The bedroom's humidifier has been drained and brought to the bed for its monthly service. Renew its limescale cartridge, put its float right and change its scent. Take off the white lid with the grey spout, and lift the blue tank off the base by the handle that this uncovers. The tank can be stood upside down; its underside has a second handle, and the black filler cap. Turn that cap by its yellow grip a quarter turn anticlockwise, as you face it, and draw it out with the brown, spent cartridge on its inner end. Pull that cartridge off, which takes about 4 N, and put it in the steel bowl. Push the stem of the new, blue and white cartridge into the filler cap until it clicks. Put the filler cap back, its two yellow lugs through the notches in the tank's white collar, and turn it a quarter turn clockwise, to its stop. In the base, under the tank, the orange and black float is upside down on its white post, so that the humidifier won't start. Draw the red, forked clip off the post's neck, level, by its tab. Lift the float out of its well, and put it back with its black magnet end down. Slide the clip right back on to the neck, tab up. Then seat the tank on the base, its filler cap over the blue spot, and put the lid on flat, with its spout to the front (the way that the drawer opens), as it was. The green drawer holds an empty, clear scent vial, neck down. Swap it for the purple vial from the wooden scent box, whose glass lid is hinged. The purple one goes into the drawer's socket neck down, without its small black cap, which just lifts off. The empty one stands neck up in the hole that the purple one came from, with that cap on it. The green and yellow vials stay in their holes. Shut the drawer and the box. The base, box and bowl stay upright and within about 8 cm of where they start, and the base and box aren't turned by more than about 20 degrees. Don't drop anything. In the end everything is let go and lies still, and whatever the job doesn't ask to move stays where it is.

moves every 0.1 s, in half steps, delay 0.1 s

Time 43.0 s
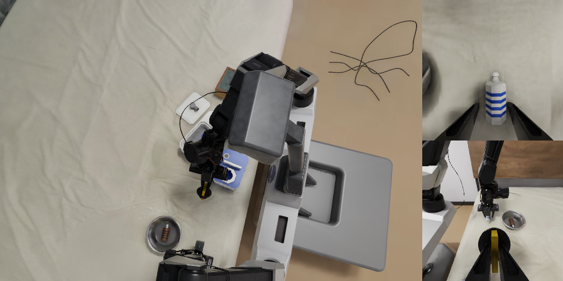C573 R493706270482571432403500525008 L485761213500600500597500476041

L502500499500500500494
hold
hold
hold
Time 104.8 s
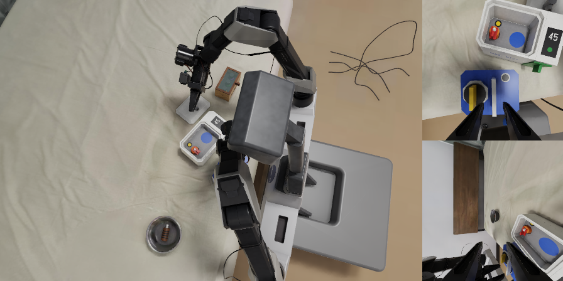C573 R481703341476539411509592538035 L519728298500600499542500591029

R496502509 L498508499
R497502505 L497504497
R499500504 L498504499
R497500505 L498504499
R497500505
hold
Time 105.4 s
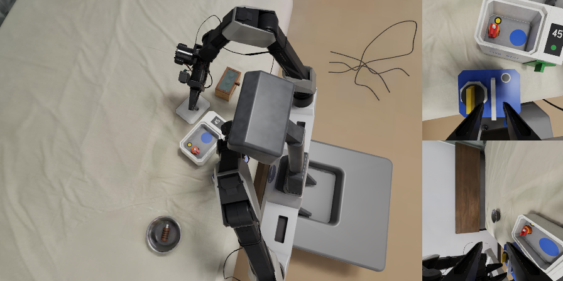C573 R481703342476538410509593537035 L519729298500600499542501591029

hold
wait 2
L502512499
L504524499
L503536497
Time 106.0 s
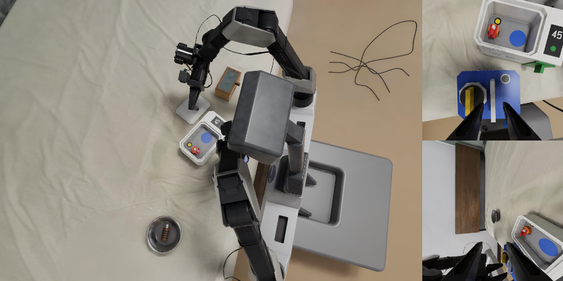C573 R481703342476538411509593537035 L519730298500600500542500591029

L503544495
L503536495
L503526495
L501512498499500498486
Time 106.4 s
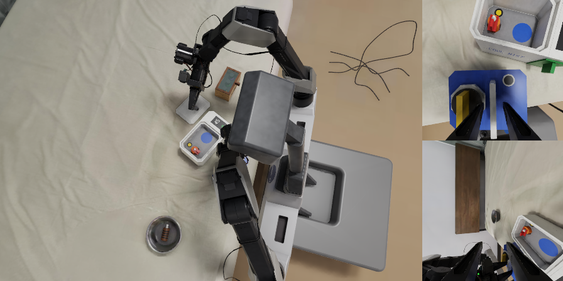C573 R481703342476538411509593537035 L519736298500600500542500591029

L501506498499500498486
L501504498499500498492
hold
hold
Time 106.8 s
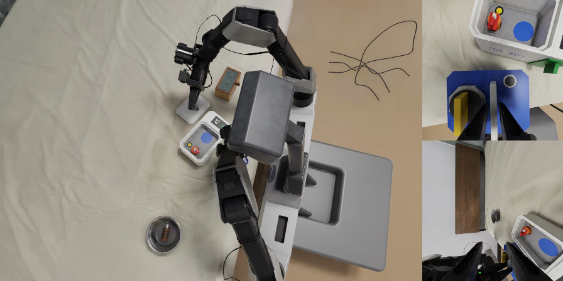C573 R481703342476538411509593537035 L519737298500600500542500591015

hold
L502500499499500498485
L502500499500500500485
L500500500500500500494
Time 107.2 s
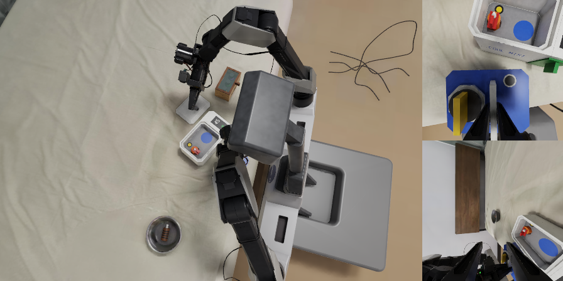C573 R481703342476538411509593537035 L519737298501600500542500591008

L500500500500500500494
L500500500498500501494
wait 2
L502482501
L501460502502500501494
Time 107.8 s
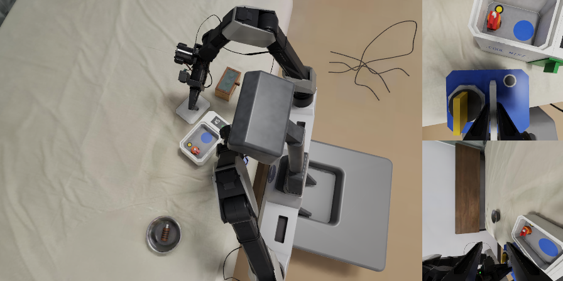C573 R481703342476538411509593537035 L519737297501600499542501591008

L499420504
L496384509505498503494
L490362515515498500494
L485364514522498496494
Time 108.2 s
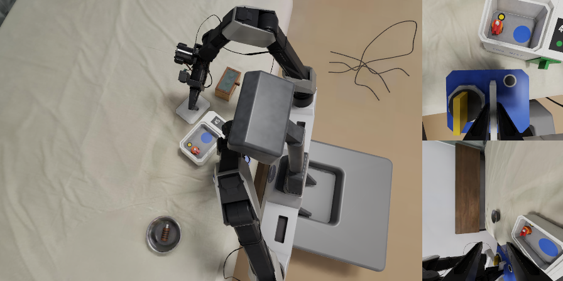C573 R481703342476538411509593537035 L520725296501600496542504591008

L463398510537496490494
L441428512552494486494
L420450503560490486494
L412456495562488483494
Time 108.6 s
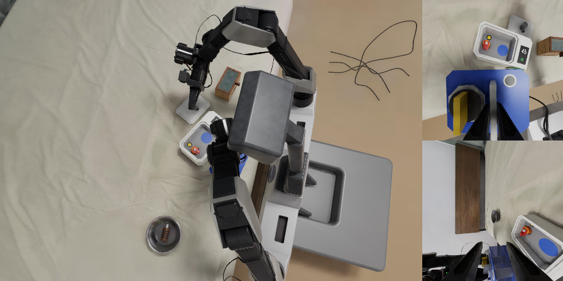C573 R481703342476538411509593537035 L514711299511597520542477588008

L412456495562486483494
L408458496560486486494
L410462498560486486494
L410464496560486484494
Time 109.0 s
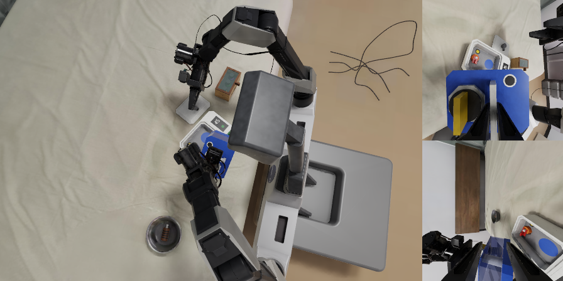C573 R481703342476538411509593537035 L501706299523579556531439573008

R500498492492500500500 L411468493558488484494
R499494482484500502500 L412472495558488484494
R499492475478498504500 L414476495557490482494
R499492473476498504500 L417480494555492481494
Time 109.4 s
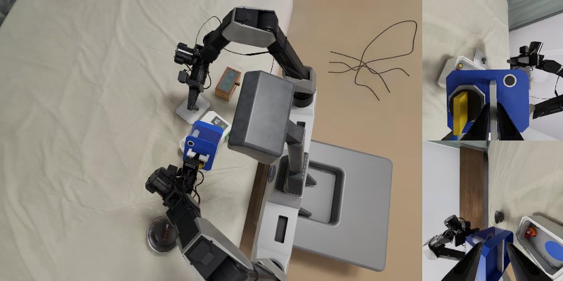C573 R480702342475533409508595532035 L488701300527551582518414548008

R497492474476498504500 L424482496552492484494
R499492473475498507500 L433484498548492487494
R499492473475498507500 L451490503537496492494
R501494473475498507500 L466492511531498493494
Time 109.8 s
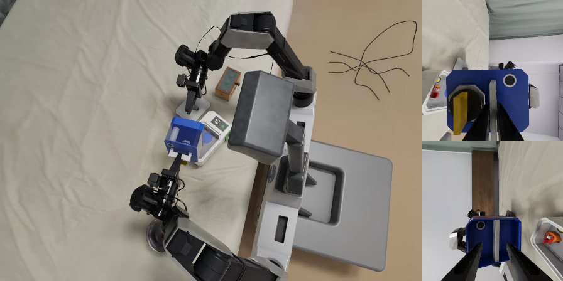C573 R478699338474515405504599515035 L474697299526515595502401515008

R502498477481498505500 L482494519520500499494
R505500480485498504500 L498498523509502504494
R506504486490498503500 L503492518
R506508490 L501482510505500505494
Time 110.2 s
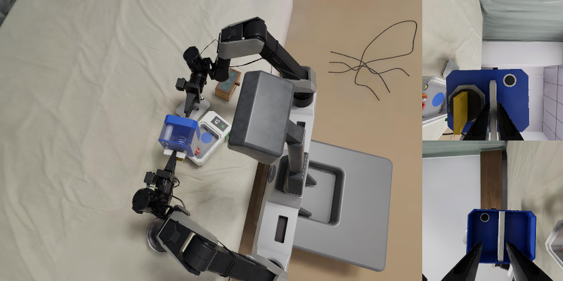C573 R477697334473501404500600501035 L469698302525502597497400503008

R502504493 L499482504505500505494
R503500495 L501484504
R503500495 L501486504
R503500495 L501484504
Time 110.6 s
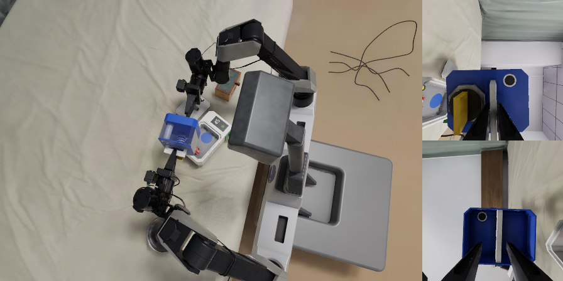C573 R478698334474500404500600500035 L469698303525501597498400502008

R503500495 L499484502
R501500498 L498488501
L500490500
L500496500
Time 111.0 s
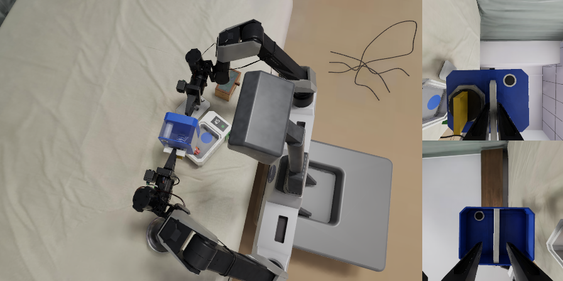C573 R478698333474500403500600500035 L469696303525500597499400501008

hold
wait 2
R493502491
R487502483
R484504471
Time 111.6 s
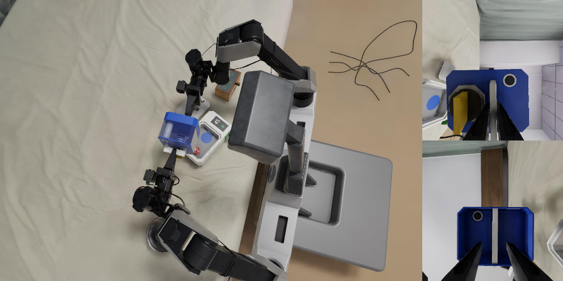C573 R477698332474500403500600500035 L469696303525500597499400500008

R486502464502498499500
R490502463
R491498467
R493498475
